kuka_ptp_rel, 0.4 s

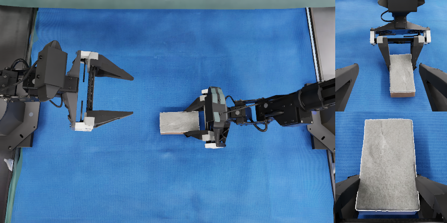R joints 3 19 51 2 -34 -2, -21 -43 19, -4 81 -59, 100 4 0, 46. L joints 1 -25 60 -1 -21 1, 3 98 202, 1 -94 -34, -100 -1 0, 68. Camera -135 8 676, 21 0 -98, 1 -100 0

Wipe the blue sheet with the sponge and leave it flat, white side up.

R: PTP_REL {A1 -8.02, A2 0.21, A3 -0.68, A4 -0.12, A5 0.48, A6 -0.23}
R: GRIP(30.5)
L: PTP_REL {A1 0.00, A2 -0.07, A3 0.16, A4 0.00, A5 -0.07, A6 0.00}
L: GRIP(68.6)
